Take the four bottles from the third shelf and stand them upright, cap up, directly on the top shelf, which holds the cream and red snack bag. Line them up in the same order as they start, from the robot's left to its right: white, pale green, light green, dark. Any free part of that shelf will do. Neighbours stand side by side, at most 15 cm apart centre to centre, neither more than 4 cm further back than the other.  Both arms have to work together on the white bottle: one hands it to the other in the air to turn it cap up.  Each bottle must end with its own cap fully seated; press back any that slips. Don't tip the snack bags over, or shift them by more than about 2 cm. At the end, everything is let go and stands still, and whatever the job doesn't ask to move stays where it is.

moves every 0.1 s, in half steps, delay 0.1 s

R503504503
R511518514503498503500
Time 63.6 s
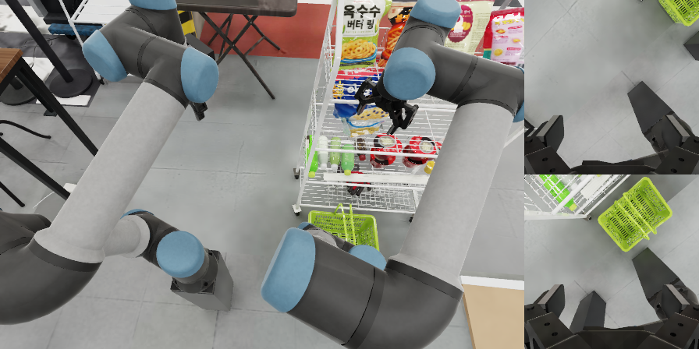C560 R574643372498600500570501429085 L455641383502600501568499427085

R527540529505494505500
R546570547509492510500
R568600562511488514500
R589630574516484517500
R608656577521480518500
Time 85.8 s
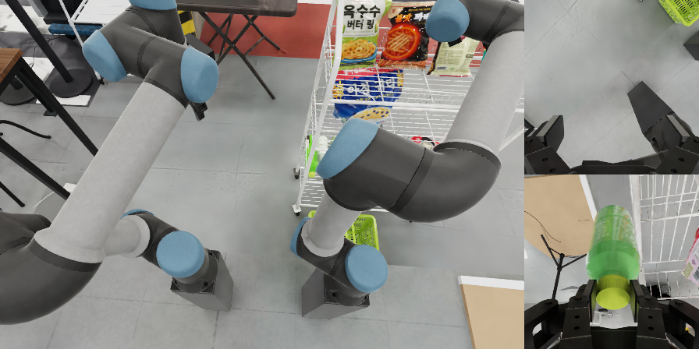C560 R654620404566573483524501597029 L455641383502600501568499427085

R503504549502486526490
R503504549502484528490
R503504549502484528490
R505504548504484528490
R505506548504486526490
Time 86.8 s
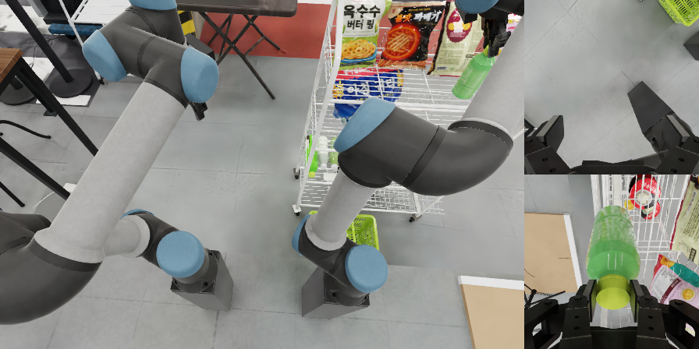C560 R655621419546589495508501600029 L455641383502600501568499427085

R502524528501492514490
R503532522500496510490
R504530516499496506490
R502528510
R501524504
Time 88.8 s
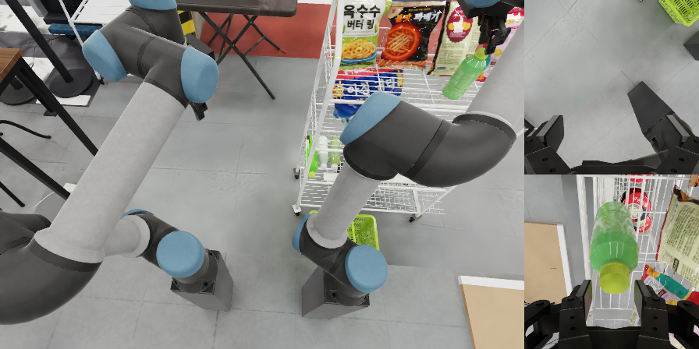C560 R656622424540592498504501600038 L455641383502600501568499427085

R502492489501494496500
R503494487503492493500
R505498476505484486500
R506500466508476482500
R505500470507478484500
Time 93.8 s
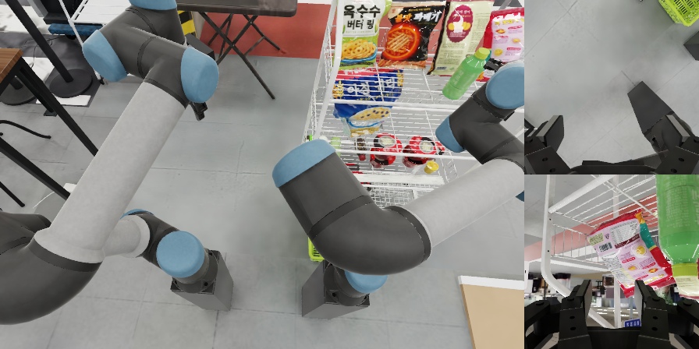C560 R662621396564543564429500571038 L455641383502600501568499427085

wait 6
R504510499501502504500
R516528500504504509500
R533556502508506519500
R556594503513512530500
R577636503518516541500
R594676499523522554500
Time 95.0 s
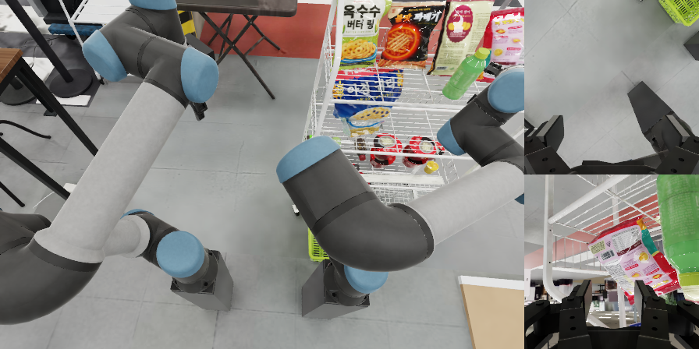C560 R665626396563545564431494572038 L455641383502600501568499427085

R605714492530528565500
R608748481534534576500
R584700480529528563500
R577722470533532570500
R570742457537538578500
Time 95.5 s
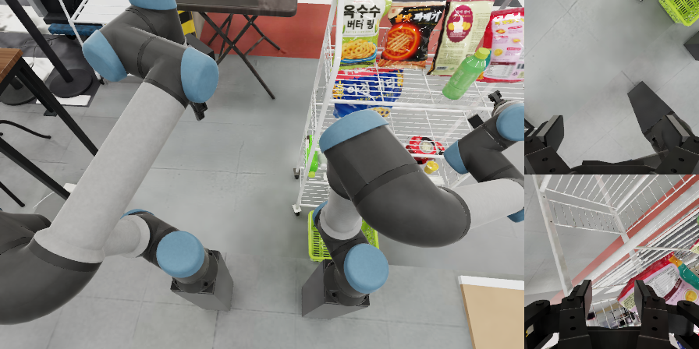C560 R680656394555555563448463577038 L455641383502600501568499427085

R553696463529532563500
R546722450536540574500
R532742437540548583500
R521696448532540568500
R508718437539548579500
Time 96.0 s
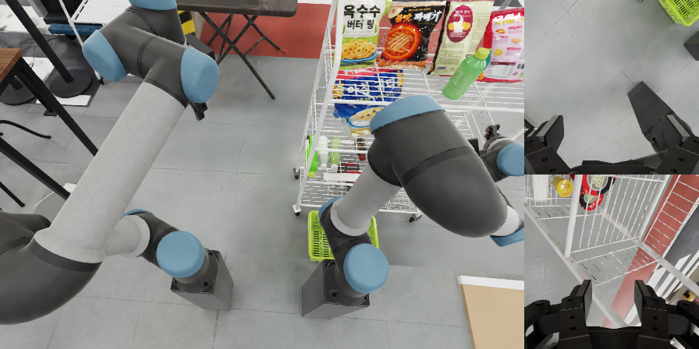C560 R688689388545563564483436575038 L455641383502600501568499427085

R491730428544554590500
R471746419551562603500
R470696435542552583500
R453692433545556588500
R437680435549560593500
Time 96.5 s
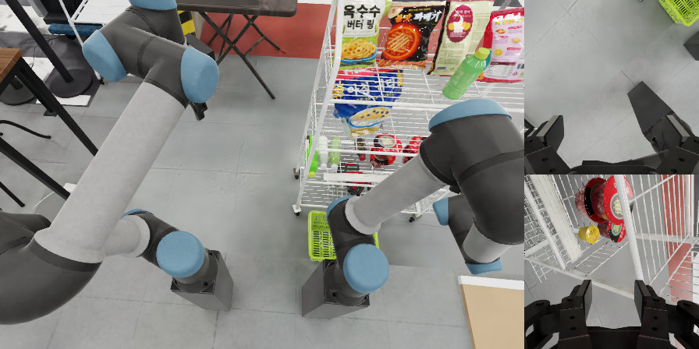C560 R686725376533566568538425554038 L455641383502600501568499427085

R421678432553568603500
R404668434557572610500
R396648440558574610500
R392622451558572608500
R396594461557568602500
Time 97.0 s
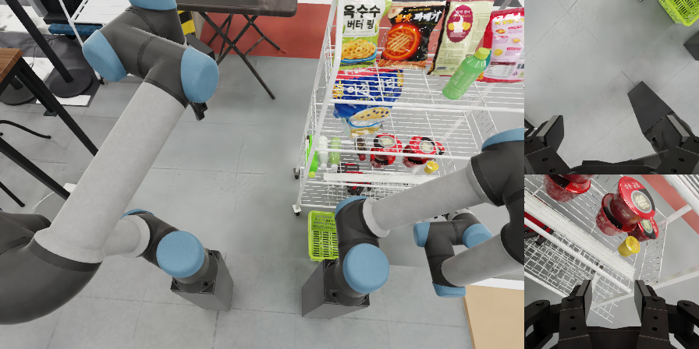C560 R675748367524561575582446518038 L455641383502600501568499427085

R402570469553564594500
R413548477549558587500
R425532485544550576500
R438520490540542565500
R453512492533534552500
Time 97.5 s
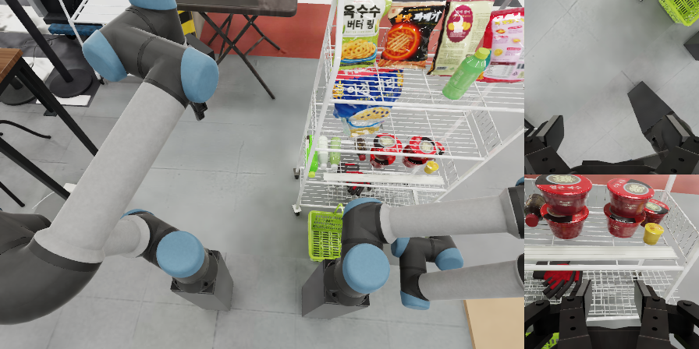C560 R661758362523551583597491479038 L455641383502600501568499427085

R466506496523524538500
R479504497514516523500
R487502499508508515500
R494502499504504507500
R496502501
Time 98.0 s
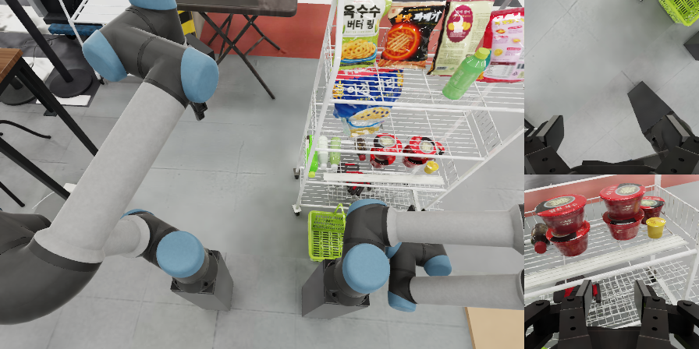C560 R656759362524546586594511467038 L455641383502600501568499427085

hold
hold
hold
hold
hold
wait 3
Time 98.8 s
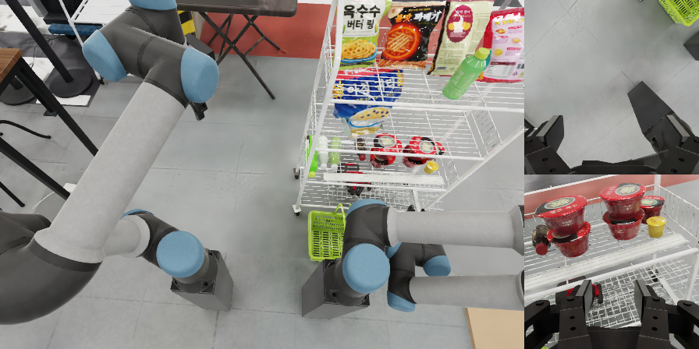C560 R656759362524546586594513467038 L455641383502600501568499427085

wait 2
R501504504498498499500
R497516515493494497500
R493536532486486493500
R488558556476478487500
R486578581469470481500
R482592607463466474500
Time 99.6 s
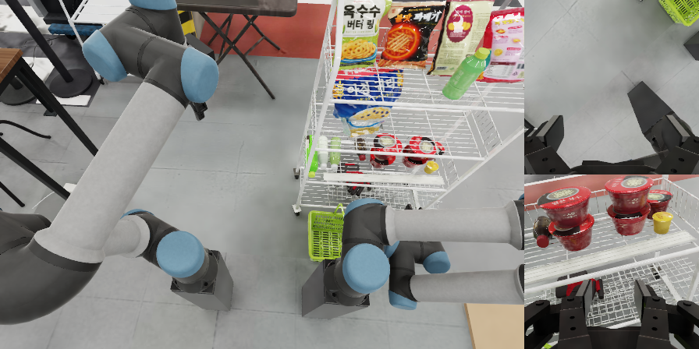C560 R655763365521549584595509471038 L455641383502600501568499427085

R478600633461464466500
R471598657461464458500
R462592679467466448500
R448578699476470442500
R429558714488474439500
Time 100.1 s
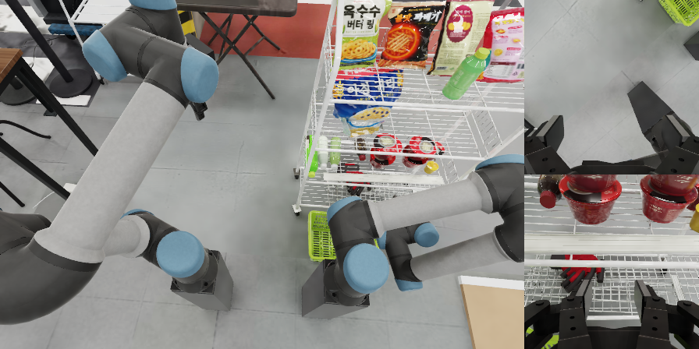C560 R651777385516562577599487490038 L455641383502600501568499427085

R406538721500478438500
R385518718511480442500
R367502706521484448500
R356488684529486456500
R357480655531488466500
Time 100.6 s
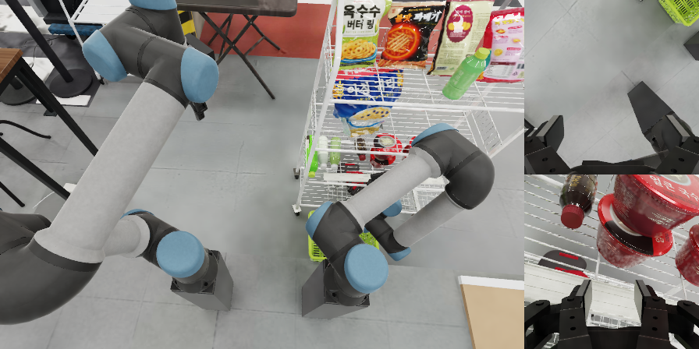C560 R638783417525557578591458501038 L455641383502600501568499427085

R372478622531490474500
R399480585525494482500
R432486553516496490500
R460492530509498494500
R479496515
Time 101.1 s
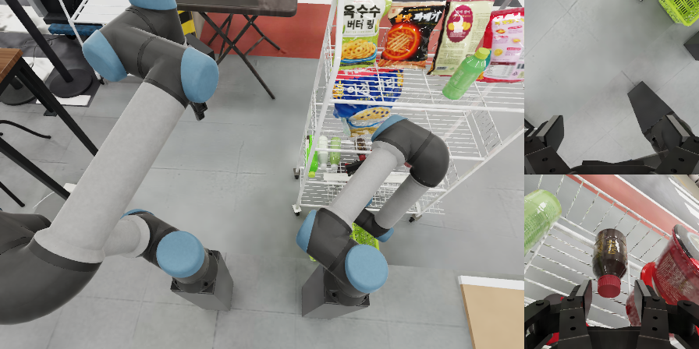C560 R620781434528542586584446499038 L455641383502600501568499427085

R492498508
R497500505
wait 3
R506508507
R513516513
R519524518
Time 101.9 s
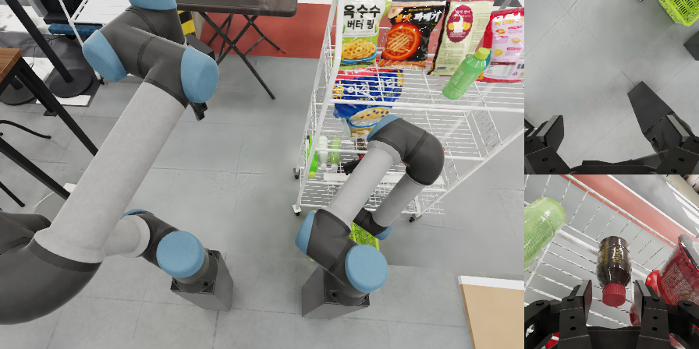C560 R619781436528540587584446498038 L455641383502600501568499427085

R521530522
R524534523
R526536525
R526536525
R526536525
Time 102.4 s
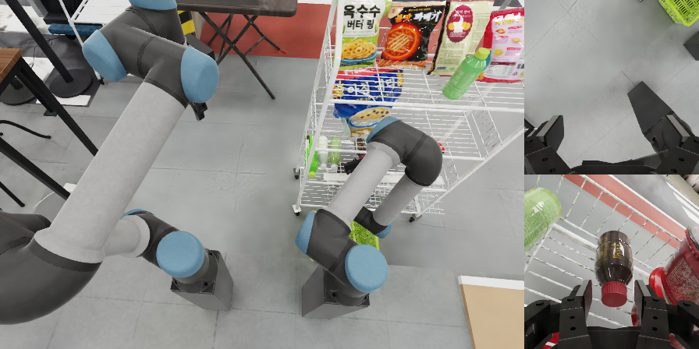C560 R621785439528540587584446498038 L455641383502600501568499427085

R525534527
R525532529
R524532531
R521528528
R516524523
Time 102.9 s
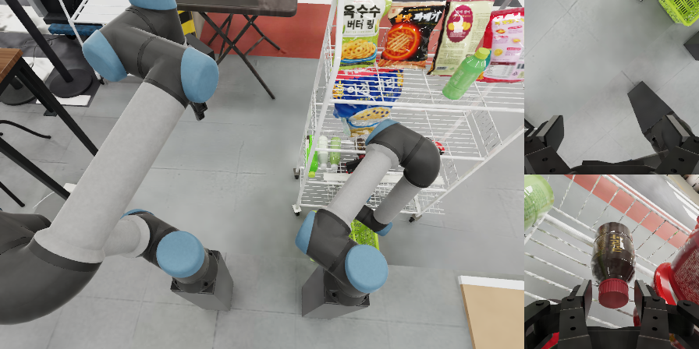C560 R625790444528540587584446498038 L455641383502600501568499427085

R513518520
R509512512
R506508509
R503506505500498500461
R503504503500498500461
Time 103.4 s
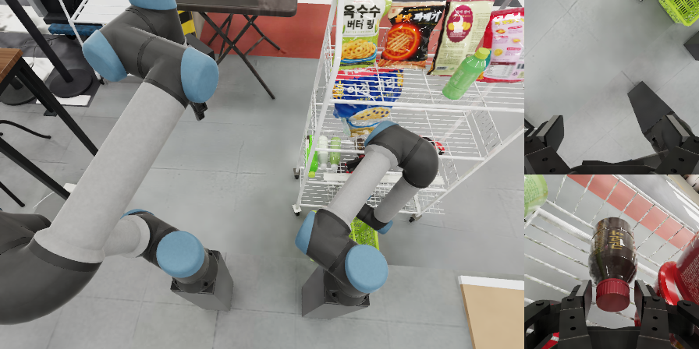C560 R627792446528540587584445498038 L455641383502600501568499427085

R500502502500498500461
hold
R502502500500500500471
R502502500500500500471
R496494491502500500471
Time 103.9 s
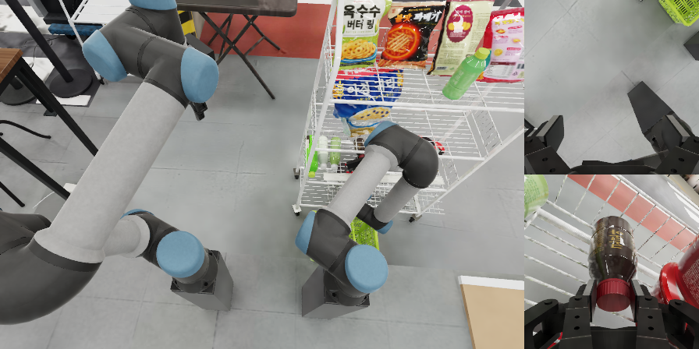C560 R627793446527540587584445499029 L455641383502600501568499427085

R490486484504500501490
R486478477506500501490
R483472473508500500490
R481468470510500500490
R481466470512500499490
R484464467509498504490
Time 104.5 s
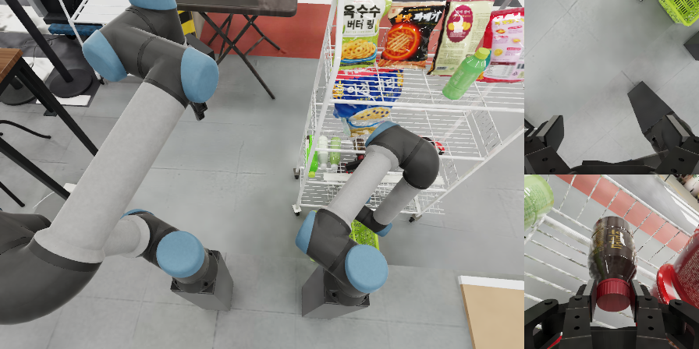C560 R624789443527537589584446497029 L455641383502600501568499427085

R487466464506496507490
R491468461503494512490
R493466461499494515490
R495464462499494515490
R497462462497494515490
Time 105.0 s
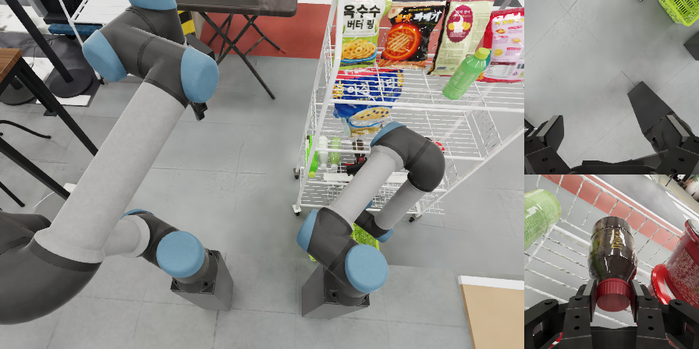C560 R622786438524537590586450498029 L455641383502600501568499427085

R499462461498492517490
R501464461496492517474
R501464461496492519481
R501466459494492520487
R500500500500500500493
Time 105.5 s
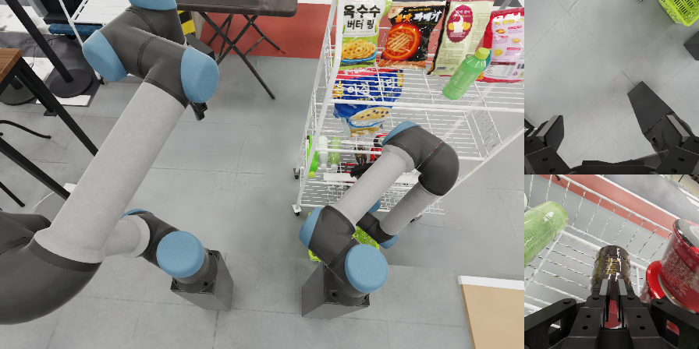C560 R621782432517540590591458502004 L455641383502600501568499427085

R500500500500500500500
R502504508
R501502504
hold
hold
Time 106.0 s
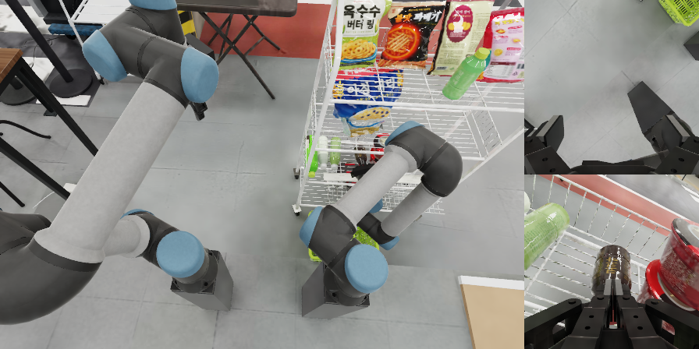C560 R621781431516541590591459503001 L455641383502600501568499427085

hold
R501500494501502504538
R502500489502504510538
R501500485503504512538
R502500481502506516538
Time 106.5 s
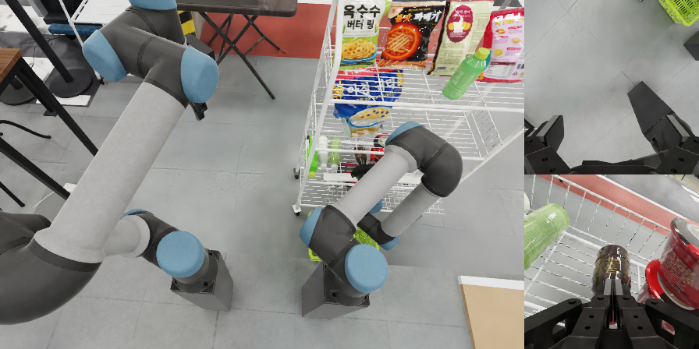C560 R621781431516540590592460502005 L455641383502600501568499427085

R502500481502506516529
R502502481501506514514
R502502481501504514500
R500502484503504512500
R501502485502504510500
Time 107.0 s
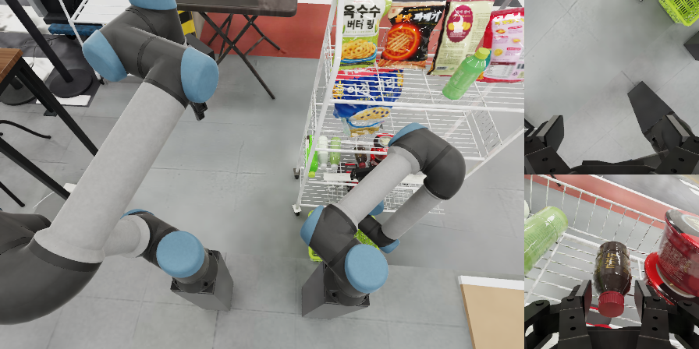C560 R622781428515541590594467499039 L455641383502600501568499427085

R501500487502504510500
R501500487500504508500
R502500489500502508500
R502500489500502508500
R502500489502502508500
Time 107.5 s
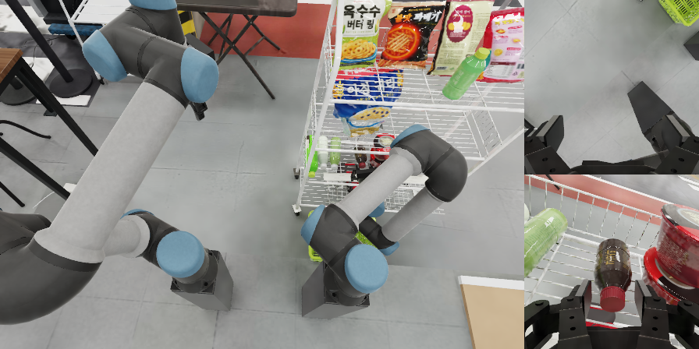C560 R622781427515540590596471497039 L455641383502600501568499427085

R502500489502502508500
R500500490502502508500
R500500490502502508500
R500500490500504508500
R502502489500504508500
